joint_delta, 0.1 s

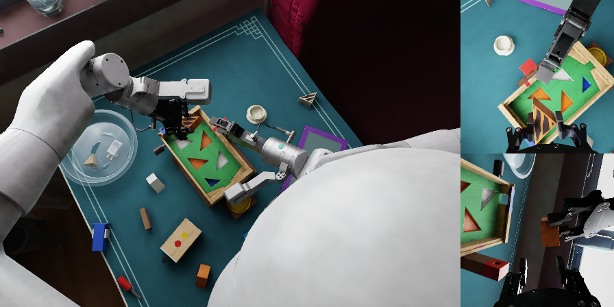R joints 5 53 -62 -132 -65 41 19, 358 -57 204, 84 40 -37, 29 25 92, 40. L joints -98 21 120 -76 -49 2 -61, 405 5 206, -24 -41 -88, -86 52 -1, 29. Camera 124 56 916, 22 -14 -97, -52 -86 0

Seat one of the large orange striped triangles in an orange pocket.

R490533532483557511523499 L499500524450535522542489
